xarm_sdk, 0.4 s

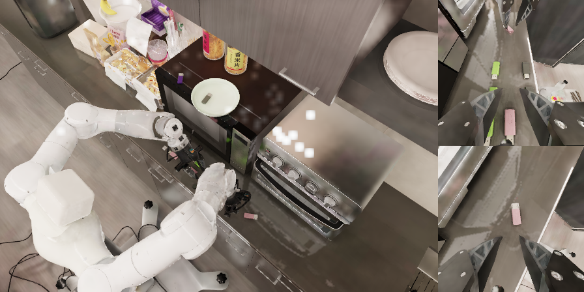R 489 -253 45, 19 -25 -95, -88 -48 -4, 32. L 484 -39 39, 2 -62 -78, -100 -3 0, 32. Camera 123 -486 1242, 37 35 -86, 69 -72 0
right.set_servo_cartesian([489.2, -252.9, 44.5, -177.3, -18.2, -62.2])
right.set_gripper_position(361)
left.set_servo_cartesian([484.2, -38.8, 38.7, -180.0, -38.4, -88.3])
left.set_gripper_position(361)

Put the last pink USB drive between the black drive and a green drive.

right.set_servo_cartesian([489.0, -269.9, 43.1, -178.8, -21.4, -60.3])
right.set_gripper_position(366)
left.set_servo_cartesian([483.0, -48.7, 37.6, -180.6, -39.3, -87.9])
left.set_gripper_position(374)
